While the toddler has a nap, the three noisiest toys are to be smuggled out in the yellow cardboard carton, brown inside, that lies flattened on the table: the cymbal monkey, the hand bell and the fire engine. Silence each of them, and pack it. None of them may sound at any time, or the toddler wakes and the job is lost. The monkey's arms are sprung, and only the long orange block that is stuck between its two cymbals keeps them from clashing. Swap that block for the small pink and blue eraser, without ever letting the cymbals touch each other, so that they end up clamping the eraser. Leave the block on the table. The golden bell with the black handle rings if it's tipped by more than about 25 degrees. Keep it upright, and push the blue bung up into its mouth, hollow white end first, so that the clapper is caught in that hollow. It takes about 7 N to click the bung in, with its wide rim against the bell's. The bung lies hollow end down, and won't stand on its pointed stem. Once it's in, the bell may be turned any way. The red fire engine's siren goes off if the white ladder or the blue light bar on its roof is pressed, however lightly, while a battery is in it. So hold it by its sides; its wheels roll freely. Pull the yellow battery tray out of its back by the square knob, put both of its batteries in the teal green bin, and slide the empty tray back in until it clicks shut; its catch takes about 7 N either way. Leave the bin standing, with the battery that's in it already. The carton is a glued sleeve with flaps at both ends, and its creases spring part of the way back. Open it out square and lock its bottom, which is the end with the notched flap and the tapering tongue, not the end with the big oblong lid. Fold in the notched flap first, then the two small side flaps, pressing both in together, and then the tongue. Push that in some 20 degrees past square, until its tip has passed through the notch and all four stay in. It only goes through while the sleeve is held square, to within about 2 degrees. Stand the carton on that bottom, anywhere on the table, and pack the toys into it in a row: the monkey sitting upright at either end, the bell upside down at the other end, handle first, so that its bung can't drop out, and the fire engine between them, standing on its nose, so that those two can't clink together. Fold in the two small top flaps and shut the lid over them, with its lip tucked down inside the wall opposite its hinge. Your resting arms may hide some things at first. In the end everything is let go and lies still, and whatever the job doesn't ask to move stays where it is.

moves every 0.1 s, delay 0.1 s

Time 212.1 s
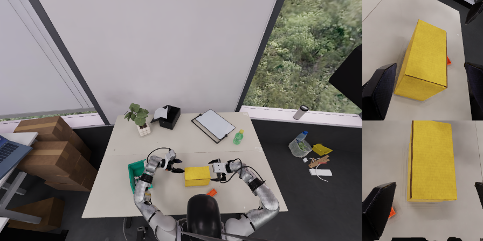C550 R541716337429569514496476597084e593681288 L504715345589545500519462410072e452700301

L505486500503502496500
L505487499503502496500
L504490500503502497500
L502494499502501497500
L501496500
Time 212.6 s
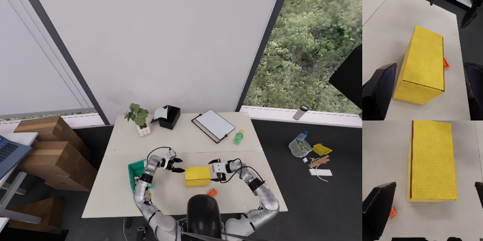C550 R541716337429569514496476597084e593681288 L504712345591542499517463409072e452699301

L501498500
hold
hold
hold
hold
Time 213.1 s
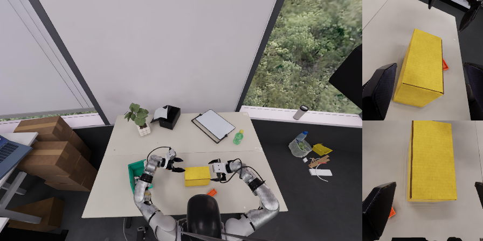C550 R541716337429569514496476597084e593681288 L505711345591541500516463408072e452699301

hold
hold
hold
hold
hold
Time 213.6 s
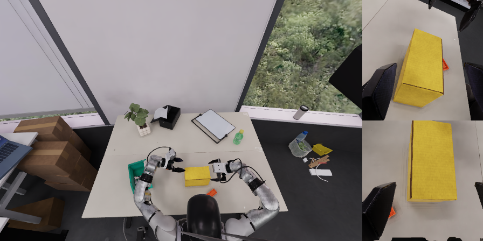C550 R541716337429569514496476597084e593681288 L505711345591541500516463408072e452699301

hold
hold
hold
hold
hold
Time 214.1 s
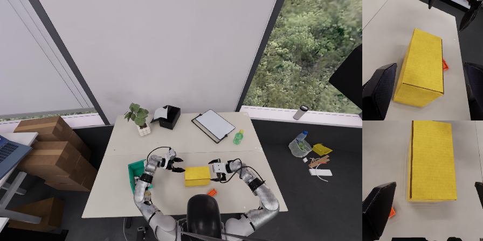C550 R541716337429569514496476597084e593681288 L505711345591541500516463408072e452699301

done
